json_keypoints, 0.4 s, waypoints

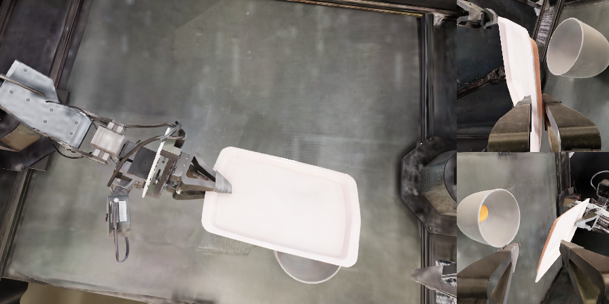R -180 -276 260, -9 85 -52, 12 52 84, 39. L -103 -8 219, -22 -94 -27, -32 33 -89, 7. Camera -162 -25 698, 24 4 -97, 15 -99 0
{"right": {"points": [-169.7, -377.9, 322.2, -183.6, -291.1, 235.3, -176.8, -260.3, 285.0]}, "left": {"points": [-76.3, 104.4, 250.8, -107.4, -3.7, 206.8, -98.8, -12.6, 230.8]}}

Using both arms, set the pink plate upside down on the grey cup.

{"right": {"points": [-161.9, -390.7, 323.8, -190.6, -306.7, 237.7, -184.4, -274.4, 288.2]}, "left": {"points": [-86.0, 92.6, 244.3, -120.4, -18.7, 213.7, -108.1, -24.7, 228.5]}}
